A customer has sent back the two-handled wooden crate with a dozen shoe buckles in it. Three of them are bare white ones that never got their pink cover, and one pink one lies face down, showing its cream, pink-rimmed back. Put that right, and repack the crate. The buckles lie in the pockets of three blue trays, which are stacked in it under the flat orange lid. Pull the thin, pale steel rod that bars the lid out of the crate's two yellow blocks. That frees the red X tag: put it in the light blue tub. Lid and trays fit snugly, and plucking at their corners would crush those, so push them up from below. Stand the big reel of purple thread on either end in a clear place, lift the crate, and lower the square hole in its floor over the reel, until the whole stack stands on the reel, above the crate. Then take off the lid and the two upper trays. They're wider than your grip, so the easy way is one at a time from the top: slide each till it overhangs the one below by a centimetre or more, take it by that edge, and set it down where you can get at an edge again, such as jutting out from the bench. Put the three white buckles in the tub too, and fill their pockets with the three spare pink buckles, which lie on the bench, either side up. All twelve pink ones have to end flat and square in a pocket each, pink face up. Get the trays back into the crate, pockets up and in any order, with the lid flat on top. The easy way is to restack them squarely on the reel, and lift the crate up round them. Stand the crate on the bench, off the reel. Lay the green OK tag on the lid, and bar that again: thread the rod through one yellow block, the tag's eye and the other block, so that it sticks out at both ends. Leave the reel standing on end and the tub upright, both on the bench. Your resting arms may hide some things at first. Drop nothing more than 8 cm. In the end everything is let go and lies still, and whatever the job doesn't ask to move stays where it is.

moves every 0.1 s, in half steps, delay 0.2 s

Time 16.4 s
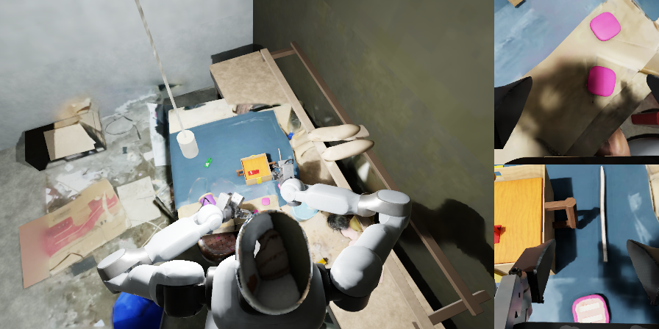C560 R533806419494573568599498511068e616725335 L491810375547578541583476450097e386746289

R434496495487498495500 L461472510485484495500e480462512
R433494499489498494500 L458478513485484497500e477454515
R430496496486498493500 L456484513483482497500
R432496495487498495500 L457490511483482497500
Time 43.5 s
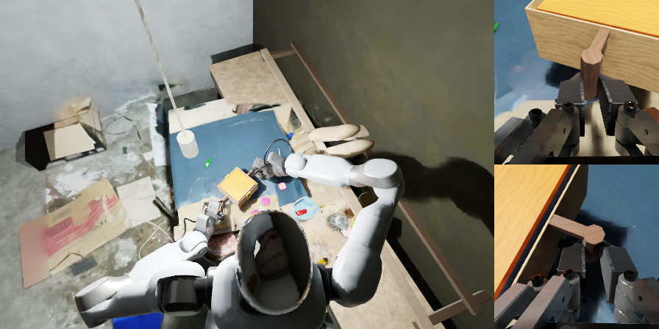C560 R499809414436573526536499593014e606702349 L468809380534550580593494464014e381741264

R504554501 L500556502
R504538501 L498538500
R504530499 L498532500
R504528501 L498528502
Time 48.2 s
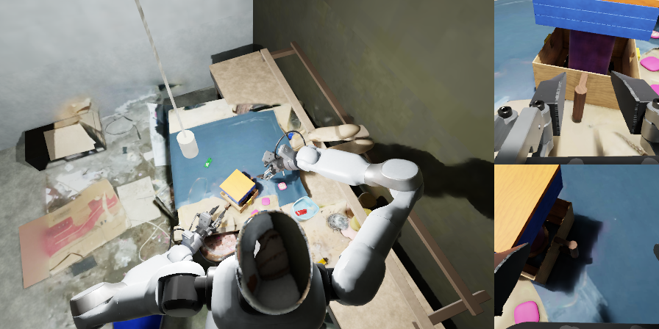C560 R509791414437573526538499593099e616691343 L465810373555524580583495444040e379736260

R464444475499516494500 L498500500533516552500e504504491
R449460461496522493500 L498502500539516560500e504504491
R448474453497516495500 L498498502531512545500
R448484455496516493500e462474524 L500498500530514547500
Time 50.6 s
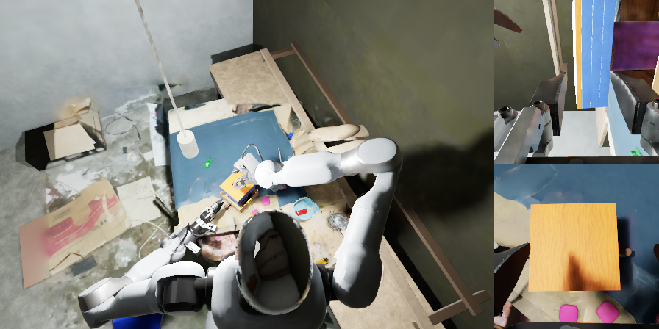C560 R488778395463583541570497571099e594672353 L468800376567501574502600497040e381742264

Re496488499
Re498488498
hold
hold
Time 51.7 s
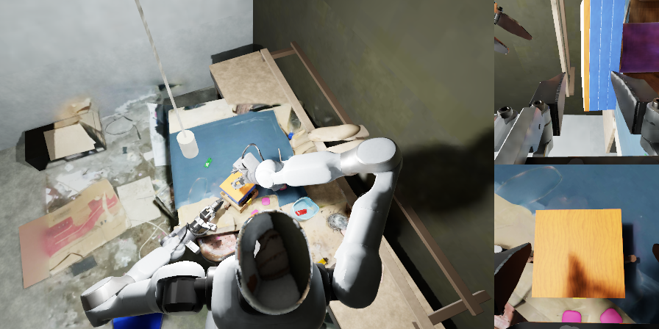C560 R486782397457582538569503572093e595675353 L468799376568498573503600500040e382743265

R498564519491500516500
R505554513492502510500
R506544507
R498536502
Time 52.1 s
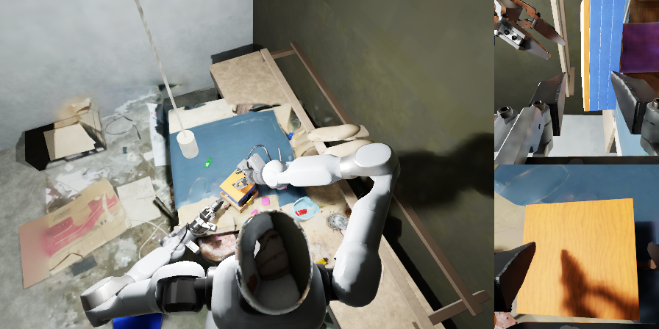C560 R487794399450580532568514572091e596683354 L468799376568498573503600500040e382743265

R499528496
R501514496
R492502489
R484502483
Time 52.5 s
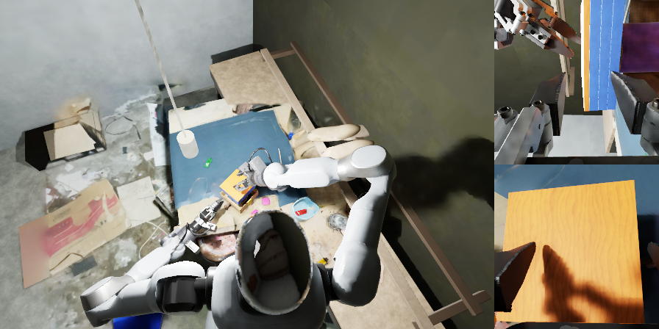C560 R487799400450580533568514572091e595687355 L468799376568498573503600500040e382743265

R478502474
R476502474
R484502481
R492502489e504512499
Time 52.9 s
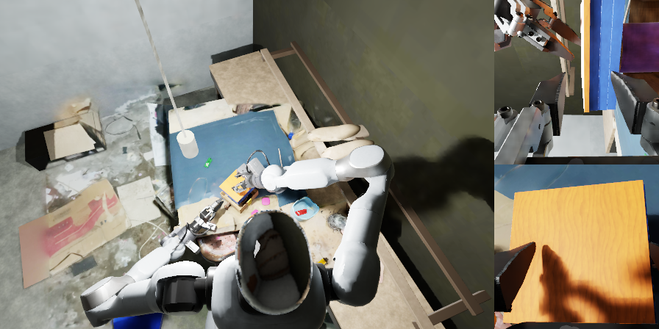C560 R483799397450580533568513572091e595687355 L468799376568498573503600500040e382743265

R505468497503500495508
R516434499506500489508
R518400500513498481506
R522390498516498476500
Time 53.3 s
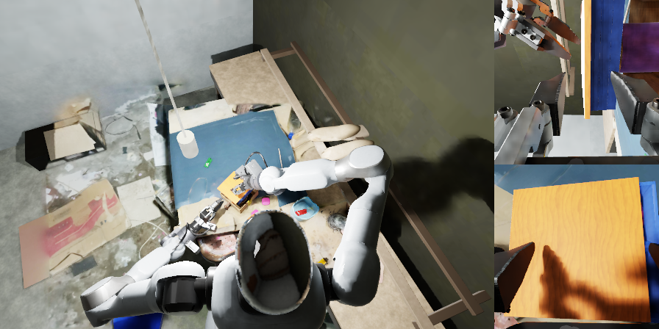C560 R485794396453581534569510572097e594684355 L468799376568498573503600500040e382743265

R511430494511496485500
R497472495505496497500
R501502496
hold
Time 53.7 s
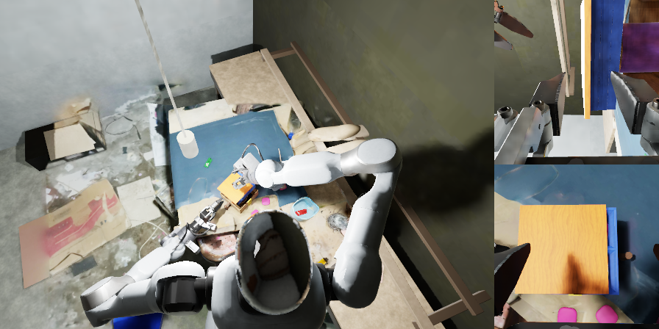C560 R488779396461583540569497573098e594673353 L468799376568498573503600500040e382743265

hold
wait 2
L515500513500498498481
L530498527500494498481
L531496531502494498486
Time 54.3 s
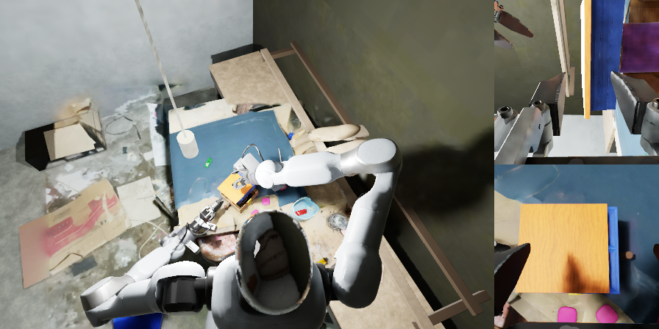C560 R488779396461583540568497573098e594673353 L469799377568498573503600500035e383744265

L526494525
L511498516
L504500507
L500504502498500500479
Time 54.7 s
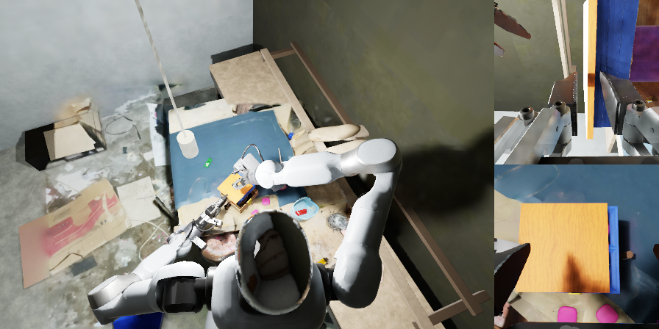C560 R488780396461583540568497573098e595673353 L474798382567497575504600501022e385748266

L500502502498500500479
L500502500500500500487
L500500500500500500495
L500500500500500500495
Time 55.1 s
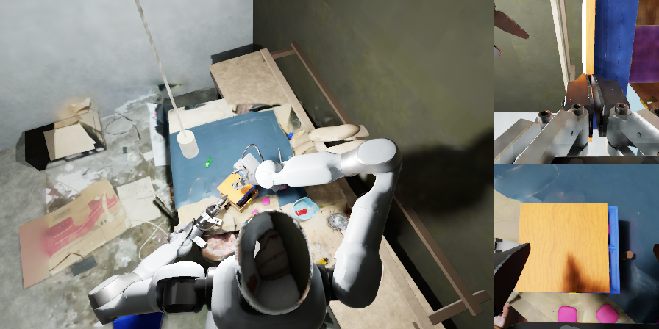C560 R488780396461583540568497573098e595673353 L474799382567498574504600500006e385748266

L500500502500498500495
L484486509500492500495
L467472517500486500495
L449474529500478500495
L440486537502474500495
L451496528500478500495
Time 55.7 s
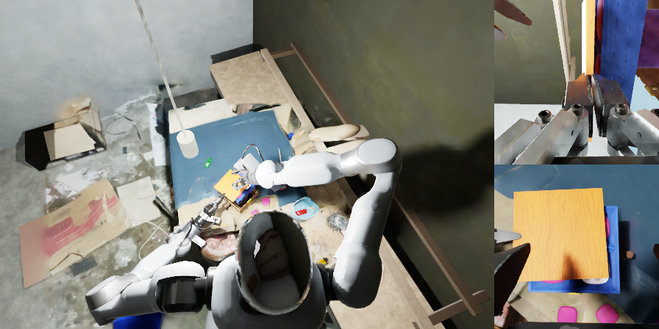C560 R488780396461583540568497573098e595673353 L468796386560498580503600500006e384746265

L447498531500478500495
L445496532500476498495
L449496531502476498495
L471500516500486500495
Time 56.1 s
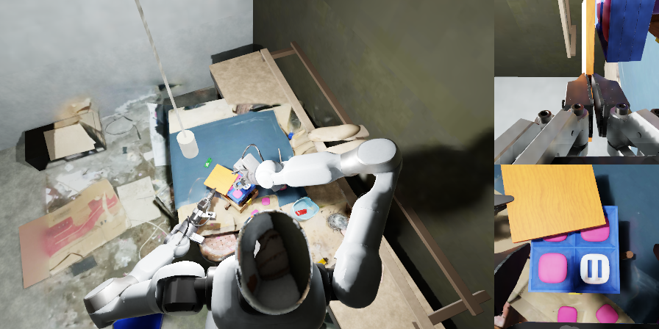C560 R488780396461583540568497573098e595673353 L457795392546498589503600501006e384746263

L477500515500490500495
L471498516500488500495
L471496516500488500495
L478500513500490500495
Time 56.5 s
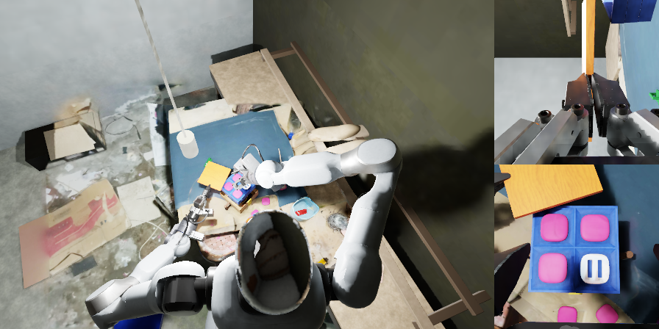C560 R488780396461583540568497573098e595673353 L450795396537498593503600501006e385748262

L482498512500492500495
L484498509500492498495
L482498510500492500495
L486500509500494500495
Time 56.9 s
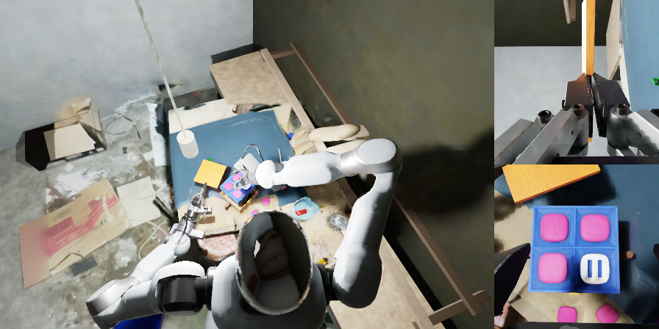C560 R488780396461583540568497573098e595673353 L447795397533498595503600501006e386748262

L486498509500494500495
L487498507
L493498504
L496500503
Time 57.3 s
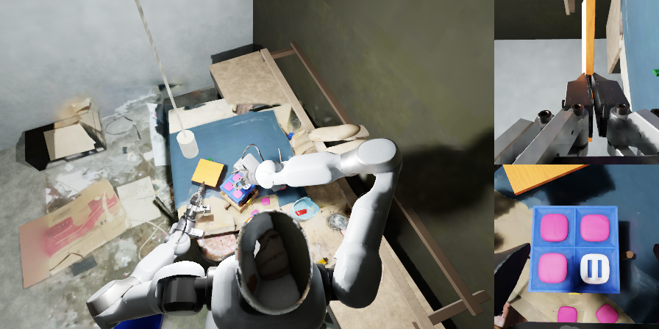C560 R488780396461583540568497573098e595673353 L445795399530498595503600501006e386748262

L496500503
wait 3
R504510499498500500460
R510522500498500500460
R514528499500502498460
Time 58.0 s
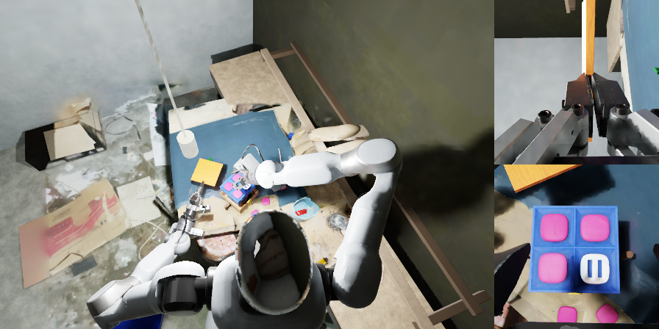C560 R488780395461583540568497573090e595674353 L445795399529498596503600501006e386749262

R515528501500502498474
R512526500500500500486
R512528500500500500494
R514528499
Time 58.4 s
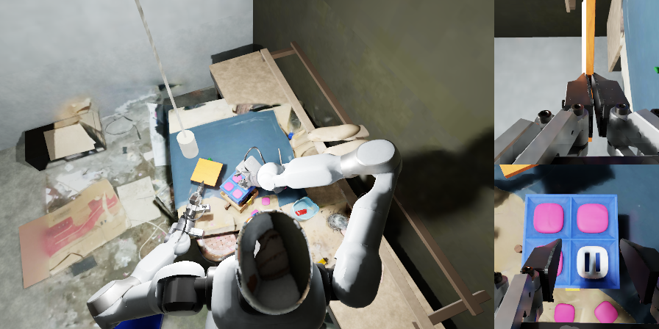C560 R490785395462583540568497573046e595676353 L445795399529498596503600501006e386749262

R512528500
R515534501
R515540501
R510550500
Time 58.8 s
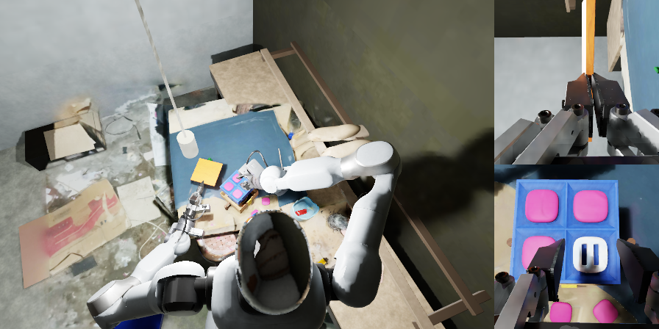C560 R493792395462583540568497573045e596680354 L445795399529498596503600501006e386749262

R504552501
R502536500
R500518500
R498508502
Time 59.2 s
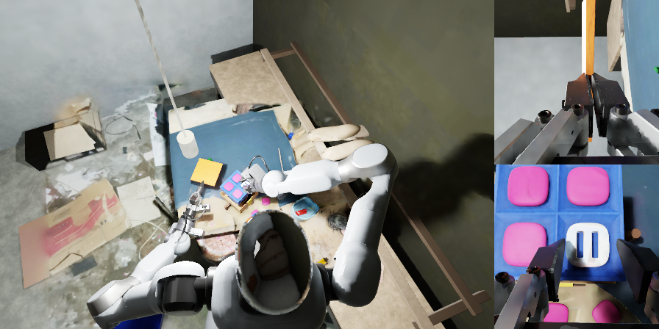C560 R495800395462584540569497572045e596684354 L445795399529498596503600501006e386749262

R498506500
R498504498
R500504498498500500460
R500504498498500500460
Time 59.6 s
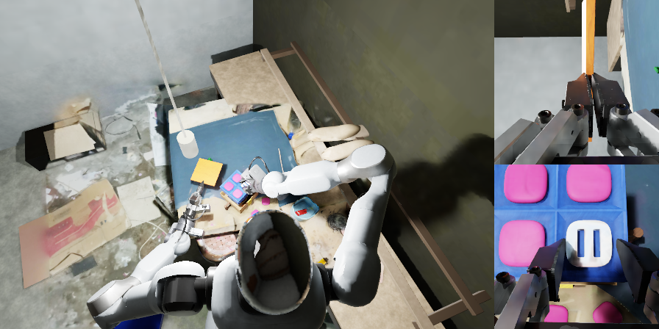C560 R494800396462583540569497572044e595685355 L445795399529498596503600501006e386749262

R500502500500500500466
R500502500500500500465
R500502500500500500465
R507470496
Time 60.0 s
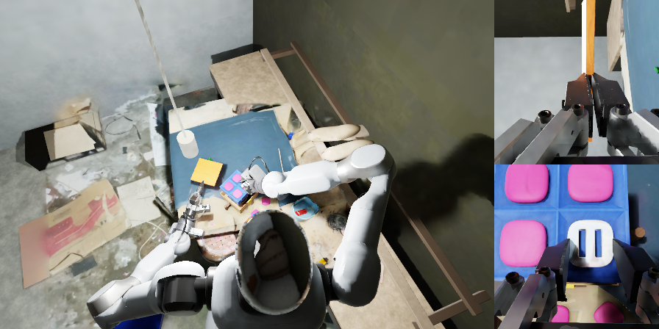C560 R494800395461584539569498573036e597683354 L445795399529498596503600501006e386749262

R515438495
R510448500
R498476502
hold
hold
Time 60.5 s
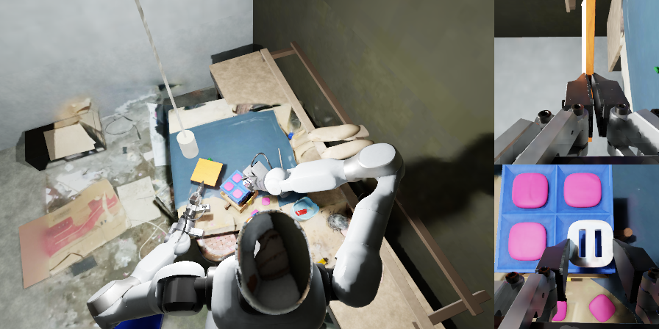C560 R496793395461583540569498573036e599680352 L445795399529498596503600501006e386749262

hold
R527496491498500498490
R555494479495500497490
R567494478
R564496475498500498490
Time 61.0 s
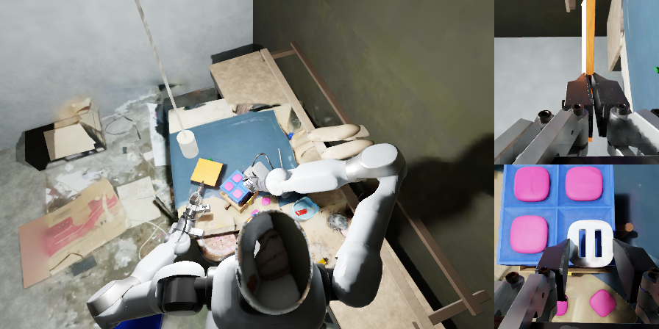C560 R503793392462584538569498572036e604679349 L445795399529498596503600501006e386749262

R568500472496502499490
R566500472
R566500474496500499490
R568500472
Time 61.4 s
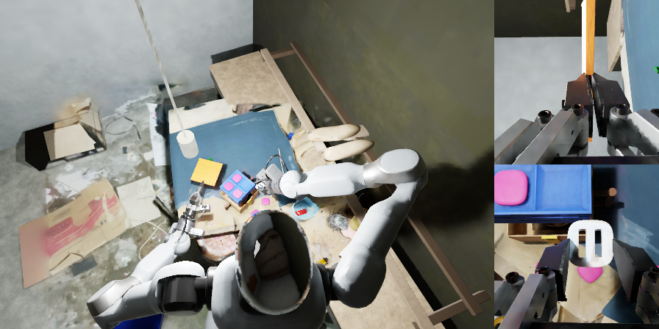C560 R514792388463585537570499572036e614677343 L445795399529498596503600501006e386749262

R567498476497502496490
R566500472495502497490
R566500472
R569502476496500499490
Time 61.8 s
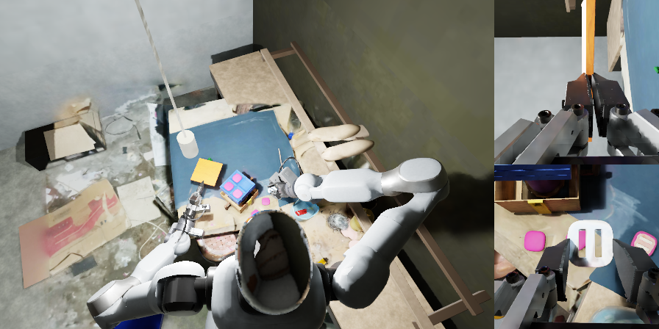C560 R529792382465587535569500572036e625675332 L445795399529498596503600501006e386749262

R566508472e535484450
R567510476498502498490e531484453
R566516474495502497490
R562522475
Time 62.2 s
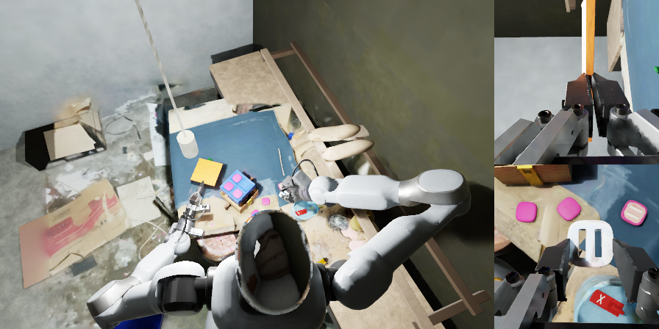C560 R542794377466588532570501572036e633674322 L445795399529498596503600501006e386749262

R563526477498502498490
R559526478
R536516487e507490482
R529514490498502498490e499486494
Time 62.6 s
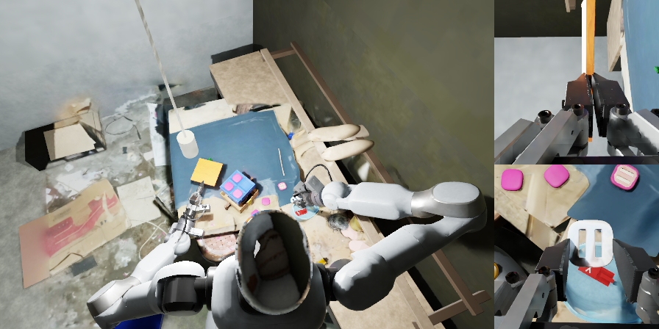C560 R553798373467589531570501572036e637674315 L445795399529498596503600501006e386749262

R529514492
R529516492
R525514493498500500490
R520510496
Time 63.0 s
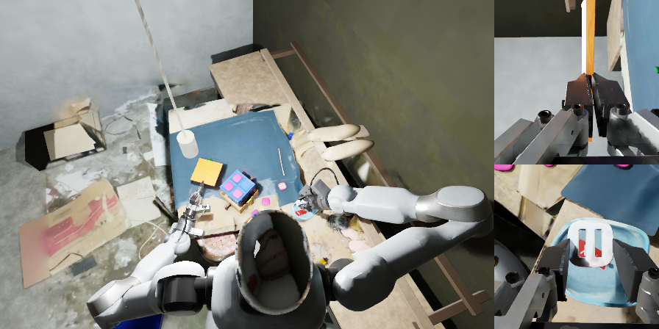C560 R558802371468590530570501571036e639673311 L445795399529498596503600501006e386749262

R518506498e498490498
R514506499e496488503
R514508497
R514508497498500498490
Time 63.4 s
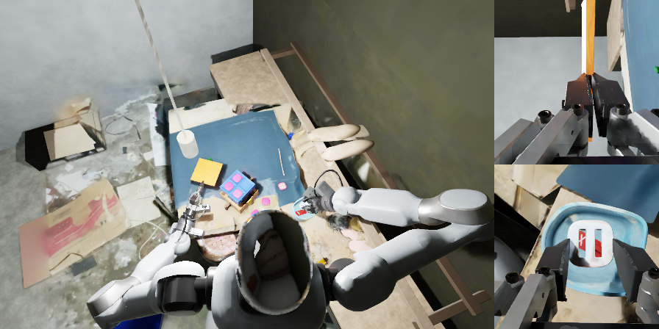C560 R562803370467590530570502571036e640673310 L445795399529498596503600501006e386749262

R512504498
R508502500
R504500501
hold
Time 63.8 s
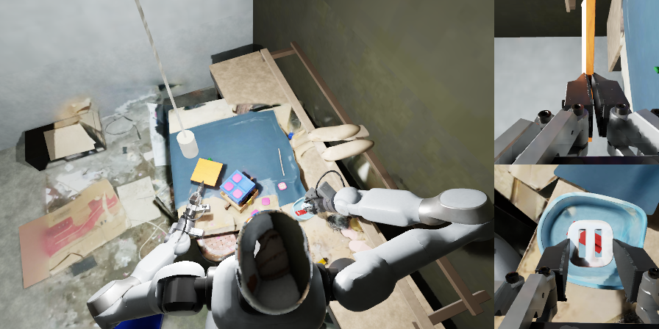C560 R563804369468590529570502571036e639673310 L445795399529498596503600501006e386749262

hold
R496522509
R489544515
R492534510
R493530507
